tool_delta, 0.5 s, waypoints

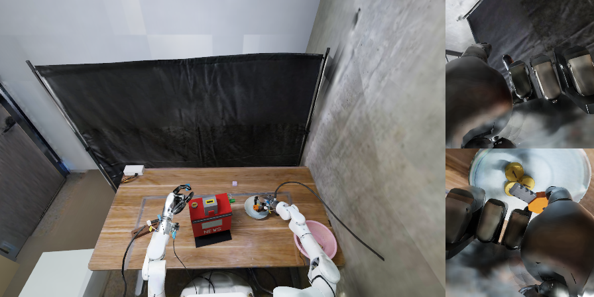R 233 1275 725, -46 89 0, 0 0 -100, 32, tips 3 -137 244, 3 -178 244, 13 -140 144, 30 -147 140, 45 -146 122. L -144 860 574, 86 -13 50, -46 22 86, 21, tips -38 142 237, -38 171 236, -17 145 148, 0 151 137, 18 158 128. Camera 1340, 0 71 71, 100 -1 0

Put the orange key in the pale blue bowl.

R509500518500500500468t500500500 L500500500500500500503t500501500i500499500r500500500l500500500
